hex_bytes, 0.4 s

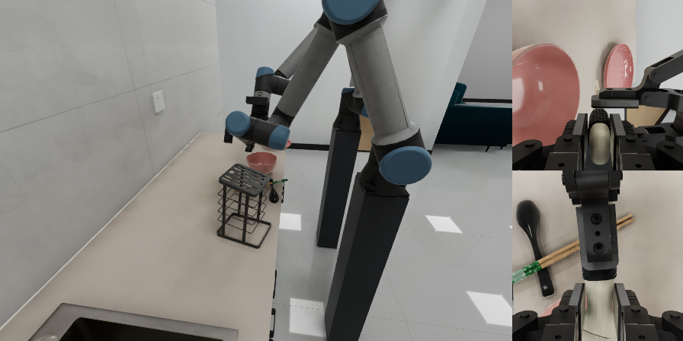R 1 382 1002, -13 87 -48, -96 1 28, 19. L -11 370 958, 16 51 85, 13 -86 49, 15. Camera 952, 0 48 88, 100 0 0

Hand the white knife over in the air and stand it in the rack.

8027FE7AE8008008008077EA80B80F8047F0800EE2
